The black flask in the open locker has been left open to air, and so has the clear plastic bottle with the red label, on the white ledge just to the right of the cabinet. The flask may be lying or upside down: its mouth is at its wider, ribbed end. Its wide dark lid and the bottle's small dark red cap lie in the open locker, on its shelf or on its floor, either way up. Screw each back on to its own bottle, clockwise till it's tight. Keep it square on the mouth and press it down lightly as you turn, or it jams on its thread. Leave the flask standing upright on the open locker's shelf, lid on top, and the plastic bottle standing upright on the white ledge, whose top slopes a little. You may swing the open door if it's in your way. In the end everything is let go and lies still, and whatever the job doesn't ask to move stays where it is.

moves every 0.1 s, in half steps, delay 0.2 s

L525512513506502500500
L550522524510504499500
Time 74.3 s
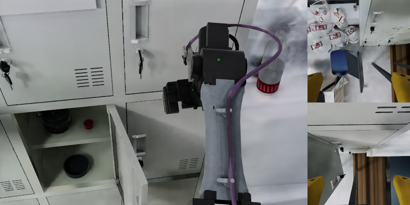C548 R533648386493588548599499515093 L344668335493588547599501513093

L575526534515508499500
L555500532516506505500
L551492538522504510500
L552500544525502506500
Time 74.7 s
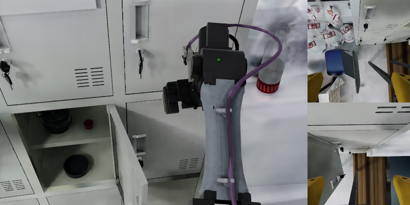C548 R533648386493588548599499515093 L352676337498589546600498509093

L570514553528504501500
L551502546524504503500
L547500546527502504500
L548504549527502504500
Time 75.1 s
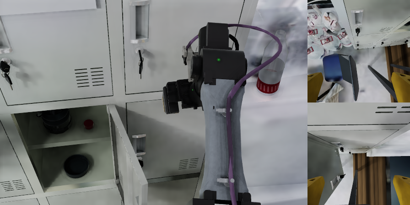C548 R533648386493588548599499515093 L361680341498586552600499506093

L566514554528504501500
L547500546524502503500
L543498547526502502500
L544502551528502501500
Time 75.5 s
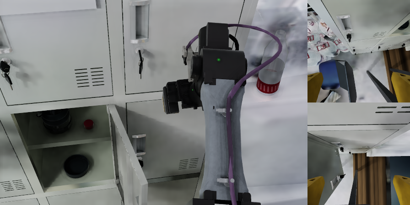C548 R533648386493588548599499515093 L371685346499582557600499503093

L565516556528504501500
L549504545525502500500
L543496547528500501500
L544496551528500503500
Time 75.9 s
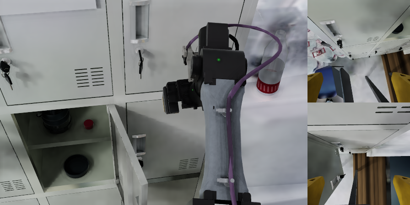C548 R533648386493588548599499515093 L380691352501578562600498500093

L562508553530504501500
L546500544525502500500
L537494542526498502500
L542494545527498504500
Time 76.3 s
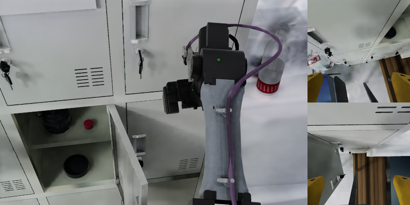C548 R533648386493588548599499515093 L390695357505573568600498496093

L561502549528502503500
L538494538524498503500
L534488539527494504500
L539484542529494505500
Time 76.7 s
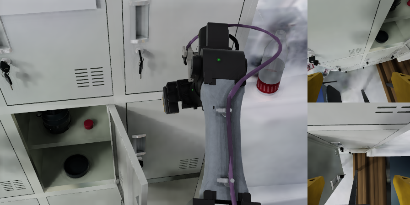C548 R533648386493588548599499515093 L401700361509568572599497491093

L561490543531498505500
L539484536528494501500
L535476537530492501500
L542468539534492499500
